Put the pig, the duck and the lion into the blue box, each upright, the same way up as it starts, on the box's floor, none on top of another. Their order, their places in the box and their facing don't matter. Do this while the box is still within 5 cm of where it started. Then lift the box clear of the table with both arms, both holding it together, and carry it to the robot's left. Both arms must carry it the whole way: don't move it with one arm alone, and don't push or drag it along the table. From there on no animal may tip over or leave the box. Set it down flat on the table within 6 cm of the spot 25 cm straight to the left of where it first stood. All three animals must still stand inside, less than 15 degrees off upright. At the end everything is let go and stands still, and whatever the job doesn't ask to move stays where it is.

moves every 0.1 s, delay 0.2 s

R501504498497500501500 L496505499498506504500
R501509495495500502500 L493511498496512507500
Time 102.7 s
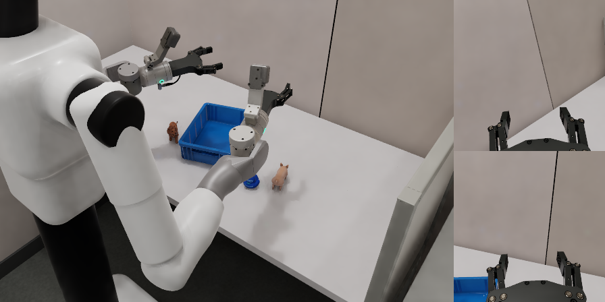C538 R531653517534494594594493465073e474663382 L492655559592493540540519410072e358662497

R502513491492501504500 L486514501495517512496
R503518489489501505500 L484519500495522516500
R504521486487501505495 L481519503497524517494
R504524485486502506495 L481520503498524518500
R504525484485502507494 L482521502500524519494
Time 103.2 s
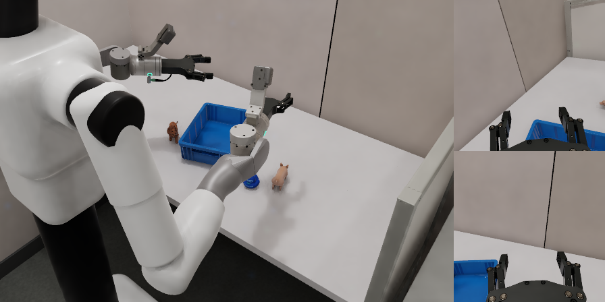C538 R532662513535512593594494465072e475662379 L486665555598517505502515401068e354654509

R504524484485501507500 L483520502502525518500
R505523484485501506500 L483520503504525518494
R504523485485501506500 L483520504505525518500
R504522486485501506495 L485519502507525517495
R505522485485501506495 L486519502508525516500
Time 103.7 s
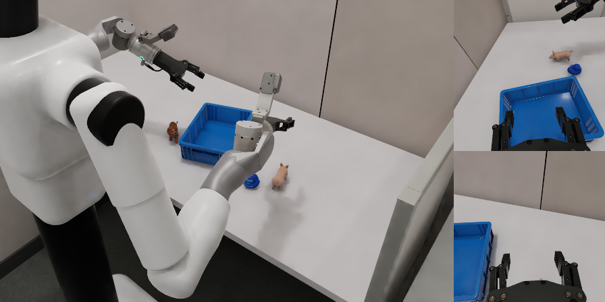C538 R533675506534539585593496464066e478660377 L477676553582546466457511410061e360641524

R506522485486501507494 L485519501510525515495e539449525
R505524485485501507500 L484520502512526514500
R506524486485501507500 L478525504516528515495e550430515
R504523487486500507500 L473528507519531517500e561434503
R504521488487500506500 L468528513524534517495e562445494
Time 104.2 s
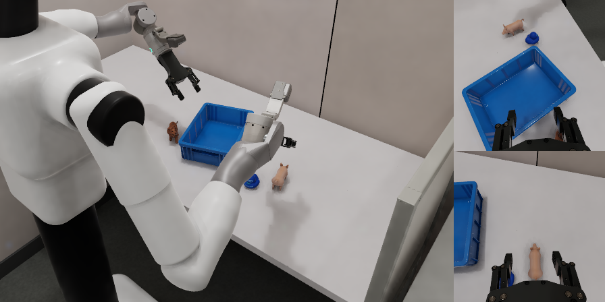C538 R535688497529565570593498463060e483659379 L471685550551566445423507437055e378622534

R504519489488500505500 L465528519528537516500e556458489
R503515492490500504495e517492506 L467524522529536514495e541468489
R503512493492500503495e519489502 L473519517525531510500e524477493
R504510494493500502500 L485512506514520505500
R503509494494500502500 L491509499508513503500
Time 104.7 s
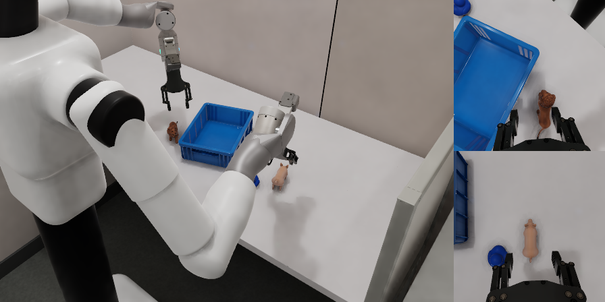C538 R536698491521581554593500463057e490656383 L460697551510589455402503483048e397606533

R503504496497500500500 L497504499504507501500
R503501499
R500500500
hold
hold
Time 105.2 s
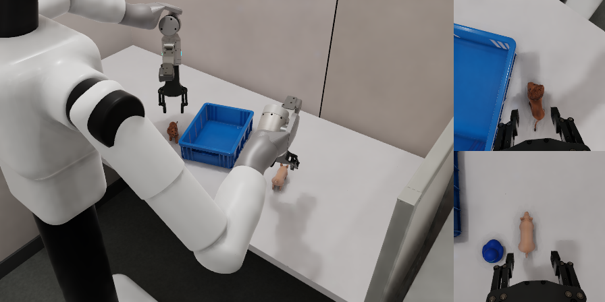C538 R537701490520585549593500463055e496652384 L457701552500593464400500499047e399602533

R501506510 L499509501500498500500
R502512520 L498518502500496500500
R501525522 L495529501500495500500
R503533519 L494535501500494500500
R502534512e507496513 L495531499500496501500
R501528509e508495510 L496526497
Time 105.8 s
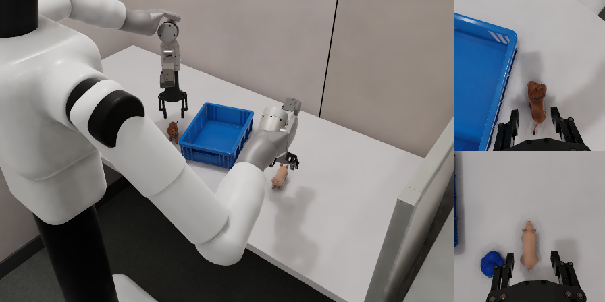C538 R538708496520584550593499463055e497652388 L457708553503593465400501494047e399606532

R503519504 L499517497e501519495
R502512502 L498513498e499516496
R500505503500500501460 L503506497499498499460
R499502502500500501460 L500503498499499500460
R499500502500500500460 L500501498499500500465
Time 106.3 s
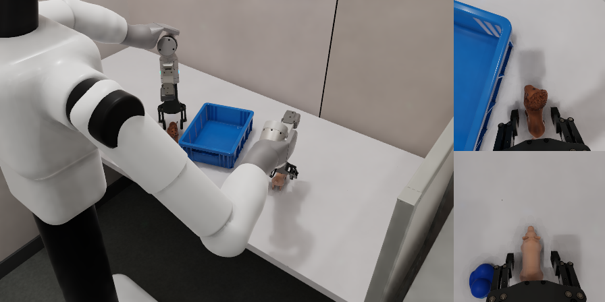C538 R539718499520585549593499463050e498651392 L455717552503594465400500492041e400615530

R499500501500500500473 L500502499500500500478
R499500501500500500473 L501501499500500500478
R499500501500500500473 L500501499500500500479
hold
hold
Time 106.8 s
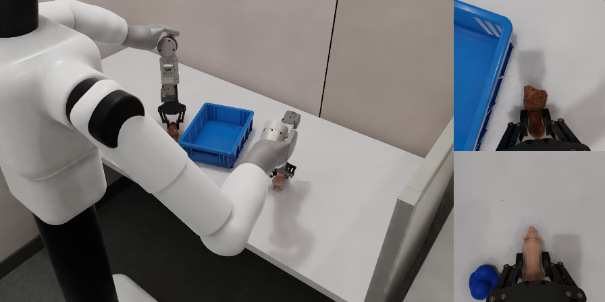C538 R539719500520585549593500463029e498651392 L456718552503594465400500491022e400615530

R500490500500501501490 L500486499499498500490
R500480500500503501490 L500471499499496500490
R499462504501505500490 L502458502500485500490
R494452506501506500490 L503455502500475500490
R481455518502506500490 L501465501500470499490
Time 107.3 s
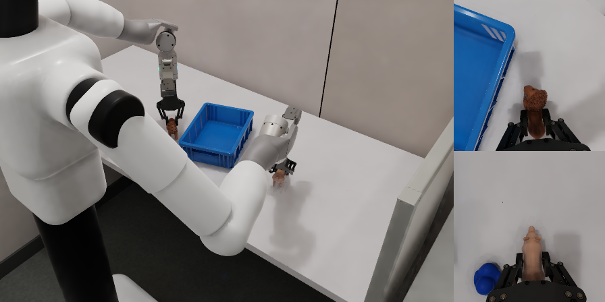C538 R539714499521586547592500460029e498652393 L455711551505593464401499484022e396609533

R470465526502506500490e499500518 L501477501501469499490
R460481532501503499490 L500486499500469500490
R457491535 L501489499500469499490
R451500536501501501490 L501492499500469499490
R452502535e482505530 L500493499500468500490
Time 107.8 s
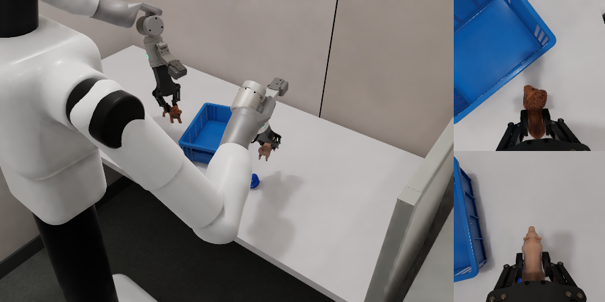C538 R525697511527585546587499451029e492655404 L456699552525593474429500430021e378596539

R452503534500501502490e487499528 L500495499500469500490e473508502
R457501533500501500490 L500496499500469499490e474514501
R460500531 L501498497499471499490
R465501527500501500490 L500500497499474500490
R476501519e501492517 L501500497499481500490
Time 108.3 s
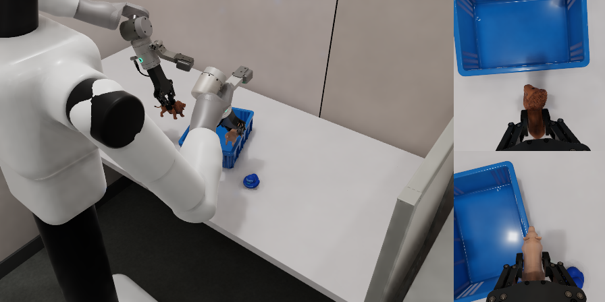C538 R502699527526585546586500449029e482657418 L456697553535594493479500402020e366597540

R482500514e510491511 L499501497500486500490
R497499506 L500500499500493500490
hold
hold
hold
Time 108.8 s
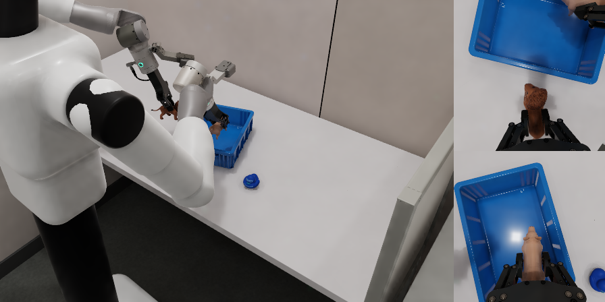C538 R495699533527585545586500448029e481655424 L456697552535594500500500400019e362601540

hold
R501515501500501500490
R502530502501502500490
R502539499
R502540497
R501531497e507497500
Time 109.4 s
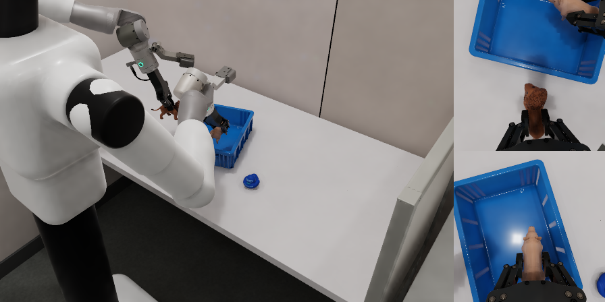C538 R495706535528584546585501447029e481655424 L456697552535594500500500400019e362601540

R501522497e507496501
R502510499499500499514
R501504499499500499512
R501500500500500500511
hold
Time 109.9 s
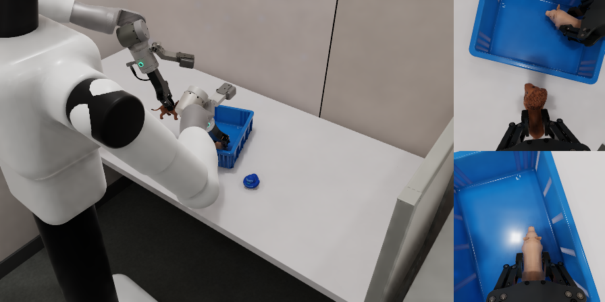C538 R495717534528585545585500447034e483655424 L456697552535594500500500400019e362601540

hold
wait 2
R501484498500499500500 L511500502500498500490
R502468496500498499500 L522500503500495499490
R513462477502493499509 L538501505500491499490
R522465458504489499509 L547502507500489500490
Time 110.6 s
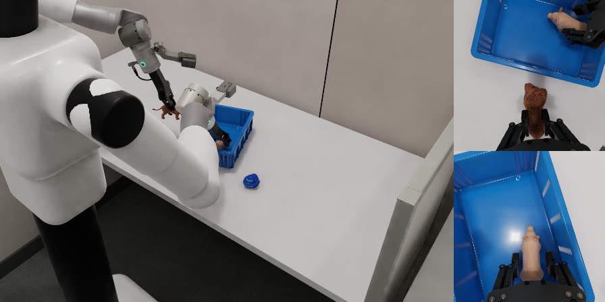C538 R496713533528585545585500448040e485654421 L459697553536593500502500400018e366602540

R534482441504488497515 L555502507500488500490
R533495437504486498511 L556502508500488500490
R534504435502486497515e544462423 L550502507500489500490
R532504439502487497510e536454430 L544501507500490499490
R523504453502490498509 L531502506500492500490
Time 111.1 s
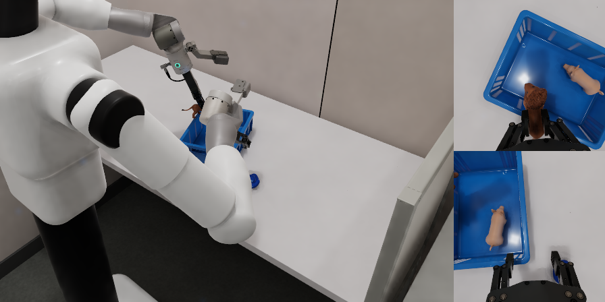C538 R508702511519581556594501467058e501649395 L483698556535593507522500402018e387608536

R517504465501494499505 L521502504500494500490
R506504482500497500500 L510501502
R502503493 L503500501
R498502499
R498502499
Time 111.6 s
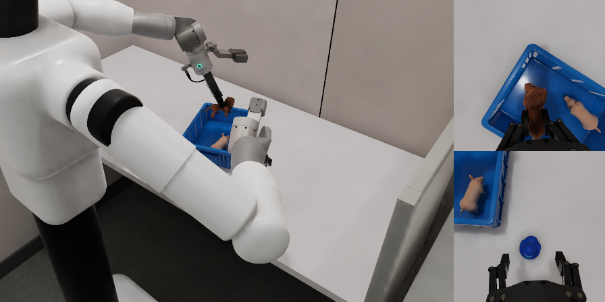C538 R517702494513578561598500479069e510635375 L495698558534593511531500405018e401611530

R499502499
R499502499
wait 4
R500512503 L500510501
R501524506 L500519503501500501490
R500535508 L499530502
R501537510 L500534500
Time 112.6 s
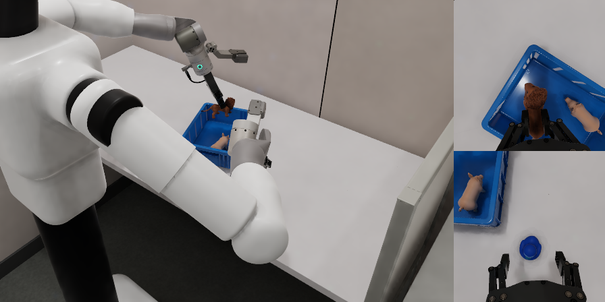C538 R517706494513578561598500479069e510636376 L496700559534593511532500405018e402612529

R501532509 L498531500
R502525509 L498524500
R502517507 L499516500
R501511505 L499513500
R501505503499500500460 L499508500500501500514
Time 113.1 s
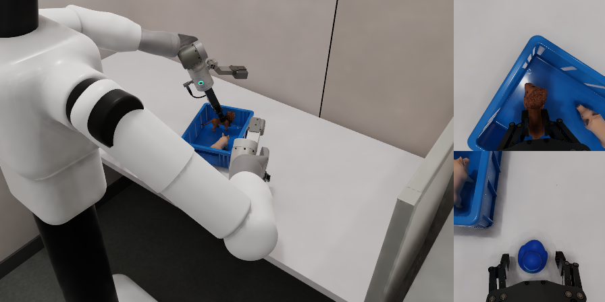C538 R518721498513579560598500479069e507641382 L496713559534593512532500405018e407618525

R500501503499500500460 L499504500500501500514
R500499503500500500460 L498504499500500500511
R500499501500500500461 L499502500
R501499501500500500461
R500499501500500500461
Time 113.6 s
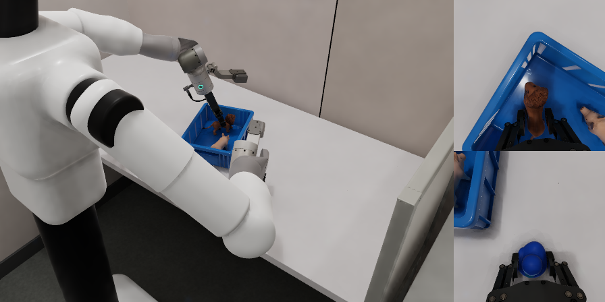C538 R518723499513579560598500479040e507642384 L495716559534593512531500405030e407619524

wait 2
R500486501501498499490 L499488501
R500473501501497499490 L497476502500498499500
R497455508501492500490 L488465510503490493500
R492443515501488500490 L477463514505483488500
R483453533502485499490 L468475514507479485500
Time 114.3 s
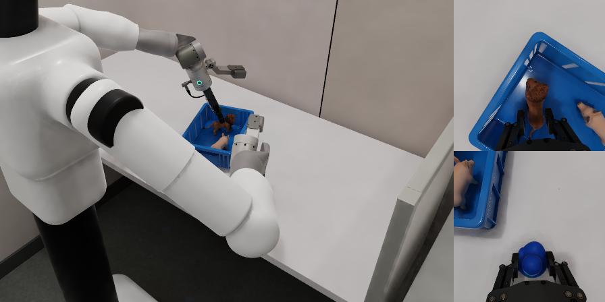C538 R516717499510580560599500484040e508640384 L494710560535593514535501406030e402618527

R473471547502483499490 L468488511508478485500
R463489553501482500490 L465498510508478487500
R465496555501483499490 L465500512510478488500
R465500554500483499490 L468502511510480490500e470522493
R464500555500483499490 L472503509509483492500e479522491
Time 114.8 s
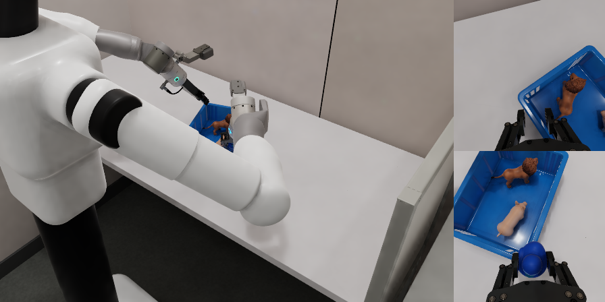C538 R501702521491579561599500515040e512636401 L477700571545575548572501431030e374623535

R468500551500485499490e485494557 L479503506506487494500
R471500546500486499490e482493553 L485503503504491496500
R479500533500490500490 L493501502502496498500
R486499524500493500490 L498501500
R496500512
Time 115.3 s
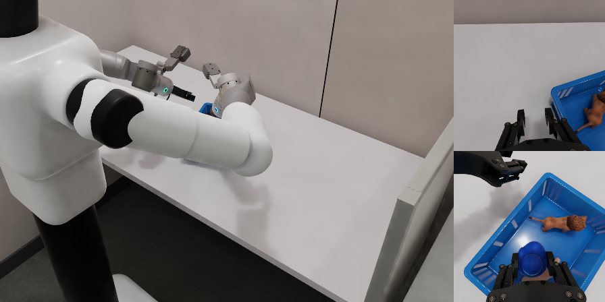C538 R485703544475579557591500540040e507634426 L468701575540565565585500447030e366630532

R500500504
hold
hold
hold
R501516499
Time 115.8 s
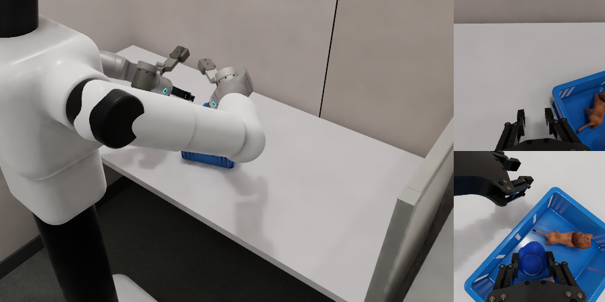C538 R484703547474579556590500543040e503633432 L467701575540565565585500447030e366630532

R501532498
R499542496
R498542498
R499532499
R498523498
R499511499500501500515
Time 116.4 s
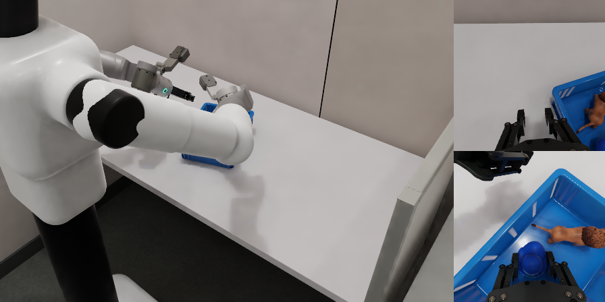C538 R484717547474578556590499543040e499636434 L467701575540565565585500447030e366630532

R498506499500501500515
R499502499500500500513
hold
hold
hold
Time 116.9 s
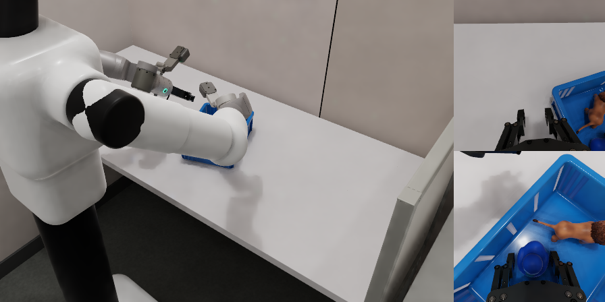C538 R484722546474579556591499542053e497637435 L468701575540565565585500447030e366630532

hold
R500488500 L502500498500498500500
R499475500499501501500 L504500496501497500500
R507457495502507501500 L508502493500495500500
R514447488504513501500 L509503492500494500500
R521462475506520502494 L513503490500493500500
R523478469508525503494 L513504489500491500500
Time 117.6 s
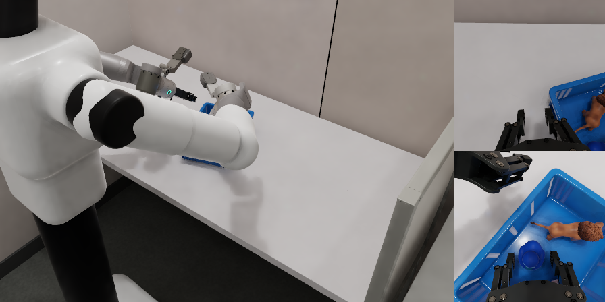C538 R486711545478578558593500536053e501637428 L470701573537564567588501452030e370632531

R524496462508527503491 L513504489499492499506
R524500462508528502494 L511504490499493499506
R521504465506525501492 L508503493500494500505
R519504469506522501495 L508503493500495500500
R514503477505517500495e477518475 L505502496500496500500
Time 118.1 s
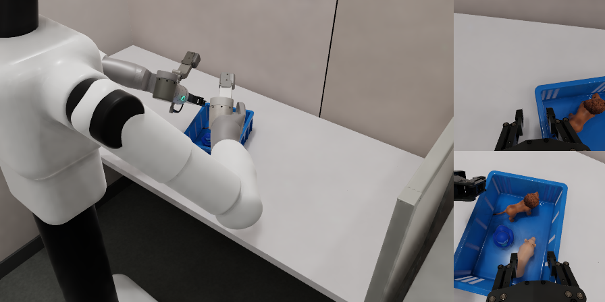C538 R500702530508569572600499490043e502648403 L476702568528564572593500464035e381635528

R509504482503512500500e481514483 L504502497500497500500
R502501492501505501500
R500500498
L498500501
hold
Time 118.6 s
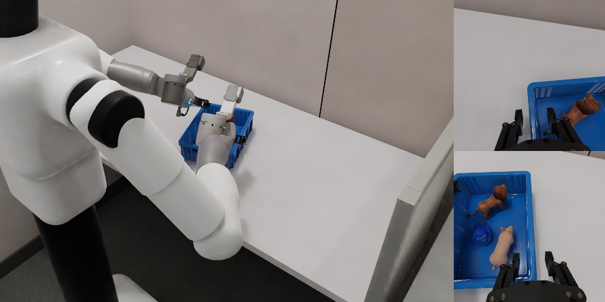C538 R506703521524565572595500469038e494655392 L478703566525564573595500468036e386637525

hold
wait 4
R502511505 L502512507
R504522511501500500500 L503524513
R503526510500500500495 L501526513
R502522507500500500495 L501522509
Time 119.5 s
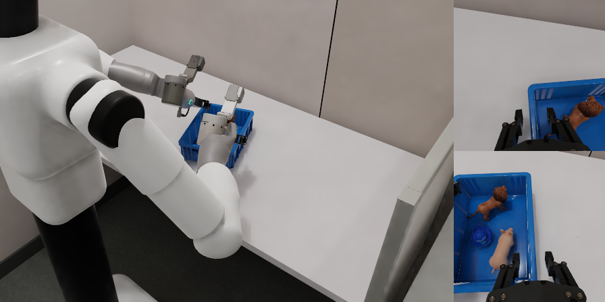C538 R507706524524564573595500469038e493655394 L479707569525564573595499468036e387638524

R501512504500500500464 L501512504499499501464
R500506501499500500466 L500505501499499501464
R500501500500500499479 L501501500500500500476
R499501500500500499489 L501500500500500500489
R499501500500500500489 L501500500500500500489
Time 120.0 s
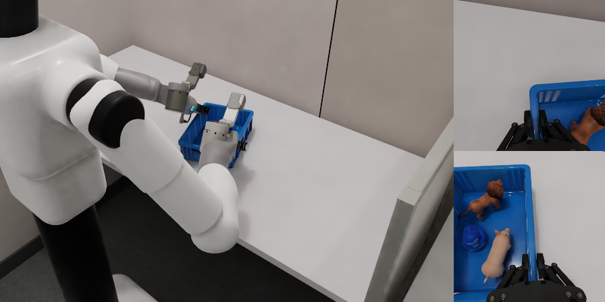C538 R507712525524564573595501469013e493656397 L479712571523565573595500469012e389639522

R499501499500500500489 L500500500500500500489
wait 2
R499496499 L501494500
R499490499499499500490 L501489500500501500490
R499481500 L502479500
R500475501 L503472501
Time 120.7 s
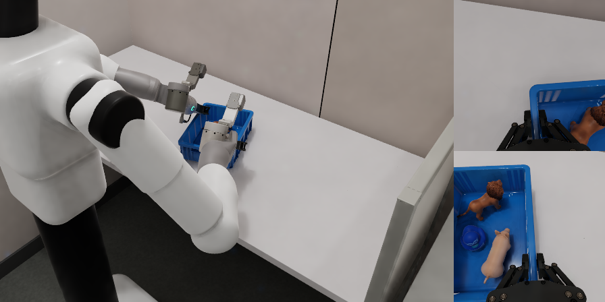C538 R507711525524565573595500469013e493656397 L478711570523565572595501469012e389639523

R501478501 L504475502
R500483501 L504480502
R500491501 L503488501
R500495501 L503492501
L503496501
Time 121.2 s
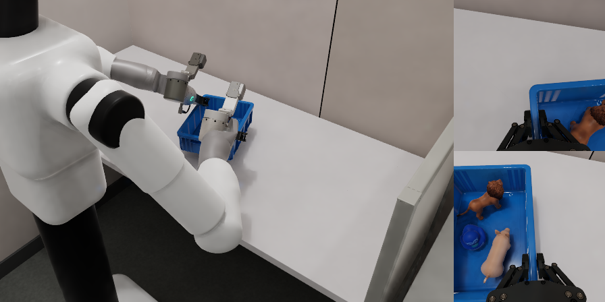C538 R507702525524564573595500469013e494655396 L479703571523565572595501469011e387636525

L503496501
L503496501
L503496501
L502497501
L502498500
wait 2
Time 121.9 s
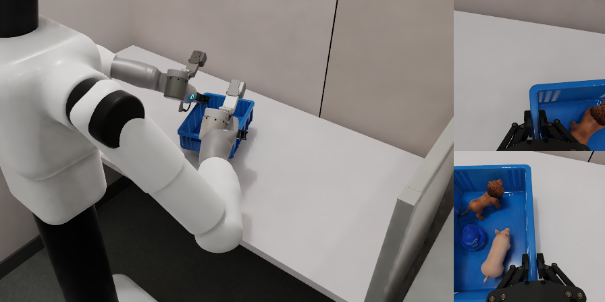C538 R508702525524564573595500469013e494655397 L479702571524565572595500469011e387636526

R494501505 L495499504
R489501509500498500490 L489499508501499500490
R479501518500497500490 L476500515501497500490
R472501524500496500490 L468501520500496500490
R464501531500495500490 L458502526500495500490
R460501535500494500490 L454502529500495500490
R458501537500494501490 L451502530500494500490
